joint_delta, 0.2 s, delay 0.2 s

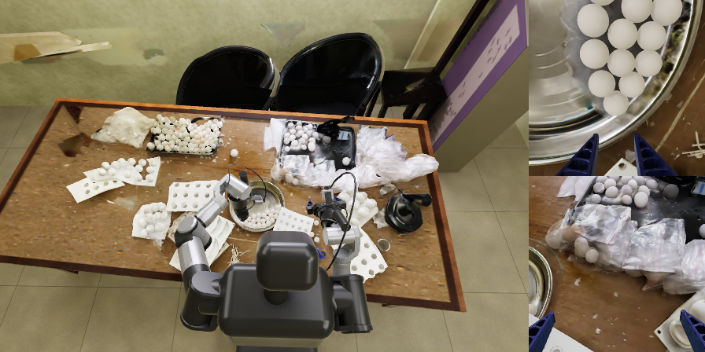R joints -11 -7 -6 -139 -14 86 -93, 442 -212 232, 82 13 -56, 17 -99 2, 103. L joints -61 35 -46 -67 66 92 125, 408 155 69, -13 -8 -99, -94 -30 15, 30. Camera -90 9 1426, 48 3 -88, 1 -100 -2

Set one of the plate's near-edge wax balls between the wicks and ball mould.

L455471452580528489532501
